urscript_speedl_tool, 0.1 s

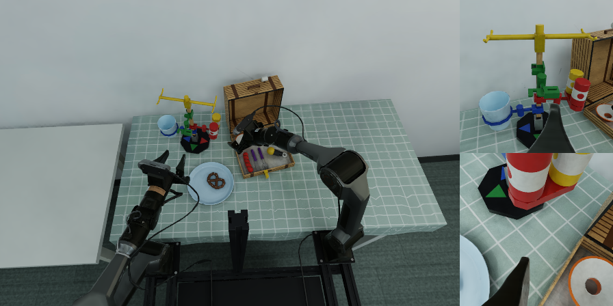R 12 857 564, -56 65 51, 64 -4 76, 89. L -189 721 401, 25 14 96, 96 5 -26, 49. Camera 981, -2 87 50, 100 2 0

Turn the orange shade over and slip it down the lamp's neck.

speedl(in_tool([-0.091, 0.077, 0.019, 0.26, -0.26, -0.20]), a=5) # right
rq_move(25) # right
speedl(in_tool([0.000, 0.000, 0.000, 0.00, 0.00, 0.00]), a=5) # left
rq_move(127) # left
